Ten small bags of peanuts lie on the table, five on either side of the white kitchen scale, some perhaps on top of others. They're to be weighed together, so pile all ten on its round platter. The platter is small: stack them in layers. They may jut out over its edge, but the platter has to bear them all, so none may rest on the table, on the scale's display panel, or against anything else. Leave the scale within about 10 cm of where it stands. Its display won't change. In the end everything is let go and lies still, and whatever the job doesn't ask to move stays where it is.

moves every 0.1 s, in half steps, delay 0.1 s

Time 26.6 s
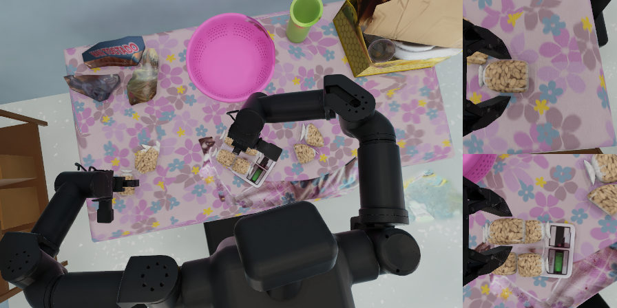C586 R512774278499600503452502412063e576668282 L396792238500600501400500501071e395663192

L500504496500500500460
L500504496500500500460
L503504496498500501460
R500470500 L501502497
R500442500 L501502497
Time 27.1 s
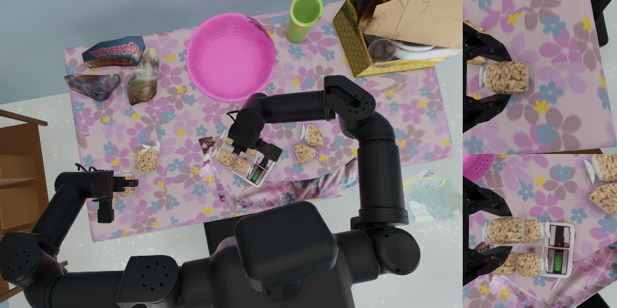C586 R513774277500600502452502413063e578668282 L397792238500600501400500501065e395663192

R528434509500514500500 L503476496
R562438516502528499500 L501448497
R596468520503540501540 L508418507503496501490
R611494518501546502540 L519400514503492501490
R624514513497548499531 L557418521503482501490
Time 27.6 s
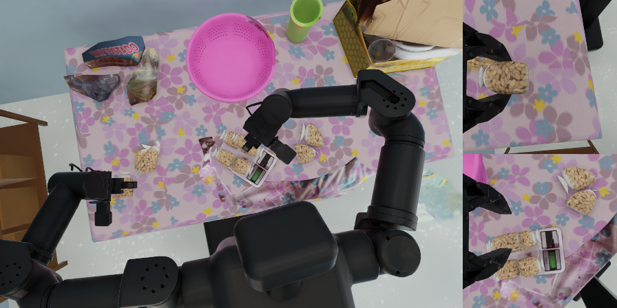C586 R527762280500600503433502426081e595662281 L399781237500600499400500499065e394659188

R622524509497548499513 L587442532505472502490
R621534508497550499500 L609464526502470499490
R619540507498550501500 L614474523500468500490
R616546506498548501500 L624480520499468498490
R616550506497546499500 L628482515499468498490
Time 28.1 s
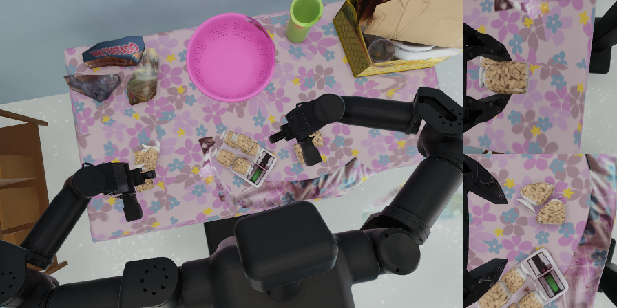C586 R557769285500600502407501464104e624663268 L423768244499600501405499470065e394657187

R614552507497546499500 L626482516499468498490
R613552510497546499500 L630480514500470496490
R590540505497534499500 L631480516501470497490e515566535
R565528502499524498500 L632480515499468498490e526586543
R532514500499512498500 L644490507496468493490
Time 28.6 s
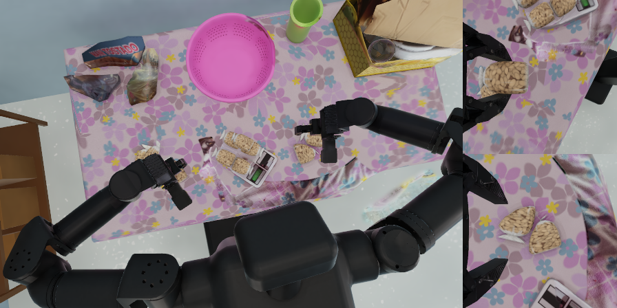C586 R582780287500600501400500499104e637664256 L453762251497600501420498440064e397668195

R514506497 L643492509499470494490
L641494518502468495490
L643498514499468494490
L641502515499470494490
L637506515499472494490
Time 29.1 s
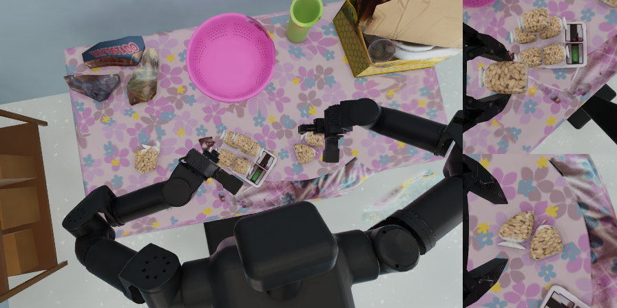C586 R584781287500600501400500503104e638664255 L485760256498600501444500417064e413693212

L608506508498478497490
L581502505498486497490
L541500507501494497490
L512496509e507490526
Le501492513
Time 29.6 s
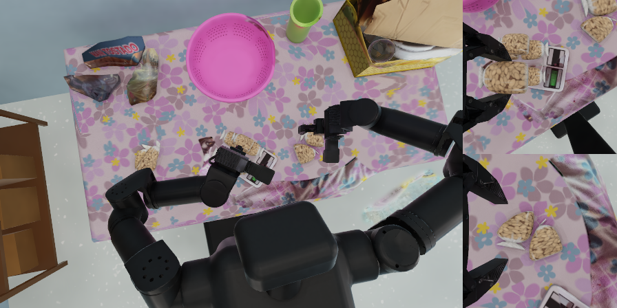C586 R585782287500600500400500503104e638664255 L504761258500600500457500410064e431703224

L499496503
hold
hold
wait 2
R500520500 L499522503502500503490
R500542500500504500500 L499544503505500504490
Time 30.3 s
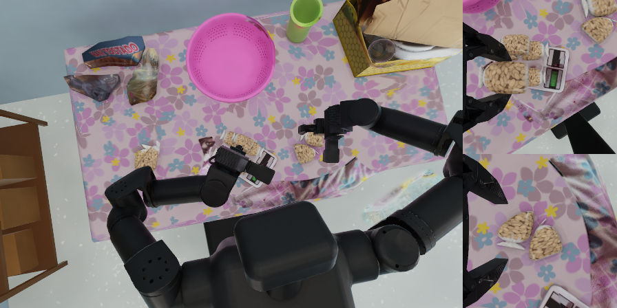C586 R585782287500600500400500503104e638664255 L504762259500600501457501410064e430702225

R500554496 L500556500504500503490
R502558495498502501500 L500560496504500503490e503502501
R500548496 L500550496e502496508
R503536496 L497532499
R499520498500500500460 L499514503503500501514
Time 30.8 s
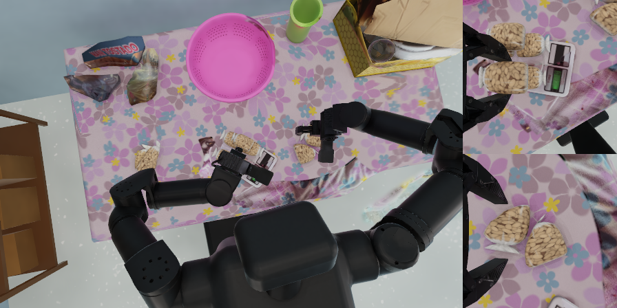C586 R584794287500600500400500505104e634669257 L504774259498600504457503410064e431703225

R502508499500500500460 L501506497500502500511
R500502500502500499460 L503504496500502500508
R500500500502500499460
R500500500500500500460
R500500500500500500460
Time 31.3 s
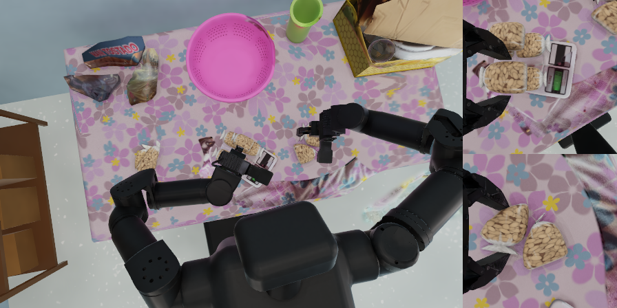C586 R584795287500600500400500505084e634670258 L504775259498600505457504410074e431703225

hold
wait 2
R500476500 L500470500
R500450500 L501442502
R486420503 L473430508502516499500
R472402504501502502490 L444430511500530500500e421424510
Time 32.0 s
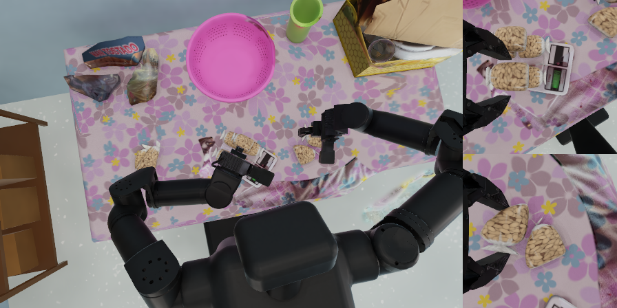C586 R585789286501600499400501506084e636668257 L504769258498600504454503411074e429700225

R438412496504506503490 L401458516501542502500e390402479
R410430491505510502490 L382482523504554500500
R389444477504510503490 L364498519501554502500
R382448477502512503490 L362502520502554503500
R380454471501512502490 L363506522503552505500
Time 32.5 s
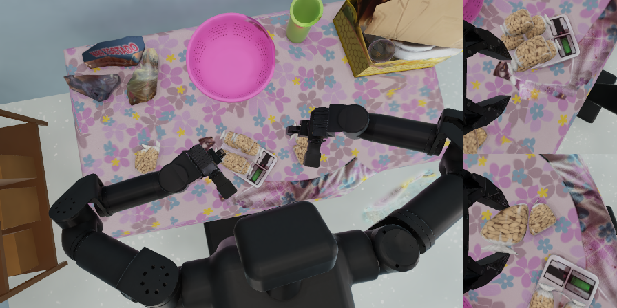C586 R567771284502600502401501515084e635665258 L481763258502600503418503443074e407679217

R380456471503510501490e440514552 L366508518500552504500
R377464468501510502490e425518558 L369512516500554504500
R377468473503510501490 L368514519500554504500e488478482
R376480471503512501490 L373514514500554504500e495488491
R373490466501512502490 L378516511499554503500
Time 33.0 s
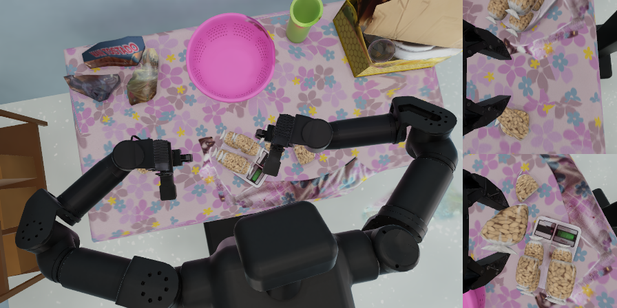C586 R537762278503600504404501529084e617671270 L450767260502600501400502495074e399667210

R378498467501510502490 L383514508497554504500
R382502470501510502490 L385510516500552504500
R411504476500508500490 L417506515501540502500
R436502483500506500490 L439502506501530502500
R468500493 L470498503501514502500
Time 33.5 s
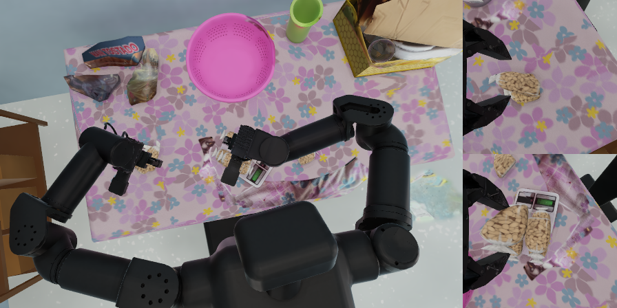C586 R510762271503600505408501538084e591680277 L423772262500600500408500540074e398665210

R488498495e487494505 L493496499
Re496490505 L498496501
R497498504 L497498502
L497498504
L497498502
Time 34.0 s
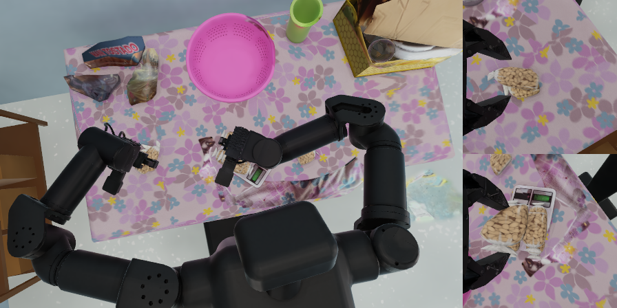C586 R508762270503600505408501539084e587680277 L421772262500600500410500543074e398664209

L498498501
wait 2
R500512500 L499520498
R500524500501500502490 L501542497
R503530496 L504556491499502498500
R504528495 L505558488
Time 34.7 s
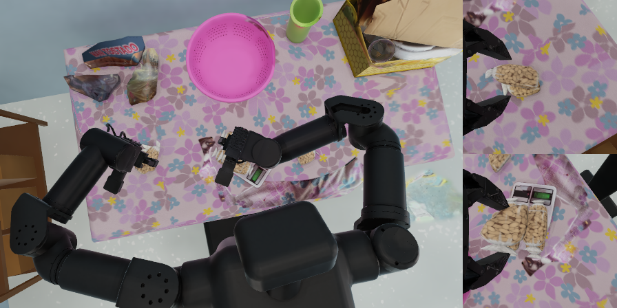C586 R507765271502600506408500539084e587680277 L420776263499600501410499543074e398665210

R503516498500500500514 L503548489
R501508497500500500514 L505540493
R501504497500500500512 L505522497499500498460
R501502497500500500506 L504510495499500498460
L502502499500500500460
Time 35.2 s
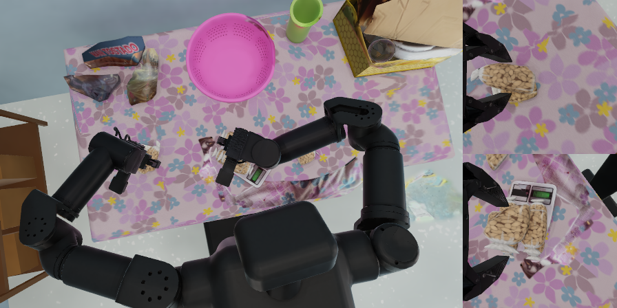C586 R507767271502600506408500539097e587682276 L420785262500600501410500544060e400669211

L500502500500500500460
L499502498500500500460
L499502498500500500460
R502472499
R502444499
